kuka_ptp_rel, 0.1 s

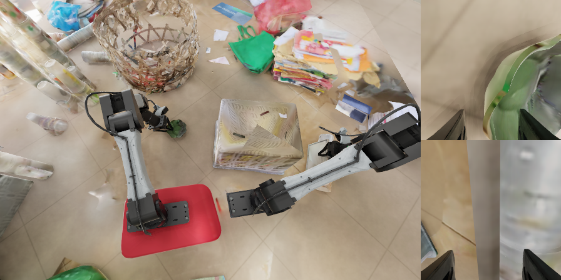R joints -74 153 107 -54 -9 -47, 148 -571 108, 11 21 -97, -44 -87 -24, 54. L joints 10 169 116 -50 27 26, 431 170 27, -12 -48 -87, -18 -85 50, 42. Camera 0 0 850, 38 -6 -92, -14 -99 1

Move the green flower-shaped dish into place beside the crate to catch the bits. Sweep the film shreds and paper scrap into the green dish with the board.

R: PTP_REL {A1 0.06, A2 0.03, A3 0.04, A4 -0.06, A5 -0.01, A6 0.07}
R: GRIP(54.1)
L: PTP_REL {A1 0.00, A2 0.20, A3 0.05, A4 -0.06, A5 0.00, A6 -0.07}
L: GRIP(41.8)
